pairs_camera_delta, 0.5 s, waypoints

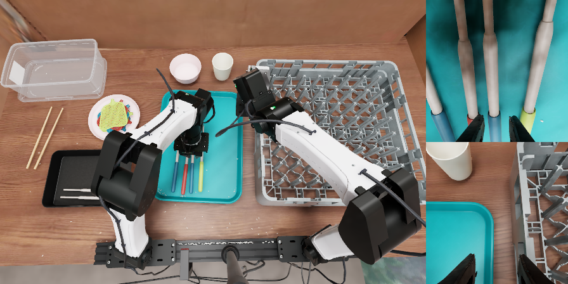R 116 -131 710, 4 -37 93, 100 4 -3, 30. L -66 43 779, -2 54 84, 100 5 -1, 20. Camera 793, -1 -33 -94

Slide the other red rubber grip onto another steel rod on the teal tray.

R: position x=+0 y=+0 z=+0 rotation rx=-0.1 ry=-0.1 rz=-0.2 grip=+1 | L: position x=+3 y=-14 z=-21 rotation rx=+1.6 ry=+0.7 rz=-0.8 grip=-1
